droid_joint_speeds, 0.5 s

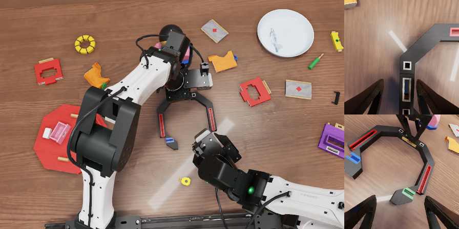R joints 62 77 18 7 32 11, 215 -43 52, 75 23 -62, 50 -82 29, 64. L joints -27 124 89 -43 14 58, 387 7 30, 7 -33 -94, -100 -6 -5, 44. Camera 30 52 850, 33 0 -94, -6 -100 -2

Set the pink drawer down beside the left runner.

[-0.71, -0.68, 0.02, -0.84, -0.67, -0.63, 0.26, 0.03, -0.10, 0.02, -0.12, 0.00, 0.02, 0.52]
